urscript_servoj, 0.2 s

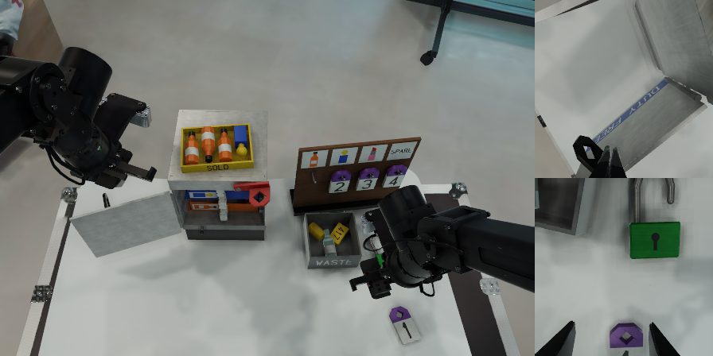R joints 17 86 39 -29 4 4, 254 -233 72, 20 0 -98, 23 -97 5, 46. L joints -16 99 88 -63 0 8, 369 200 220, 21 -9 -97, -40 -92 0, 0. Camera -28 -5 780, 57 -3 -82, -4 -100 1
servoj([0.3032, 1.5002, 0.6728, -0.4992, 0.0755, 0.0740]) # right
rq_move(122) # right
servoj([-0.2730, 1.7268, 1.5353, -1.0974, 0.0058, 0.1465]) # left
rq_move(255) # left

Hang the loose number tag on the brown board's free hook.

servoj([0.2624, 1.5541, 0.7367, -0.7124, 0.0274, 0.0235]) # right
rq_move(120) # right
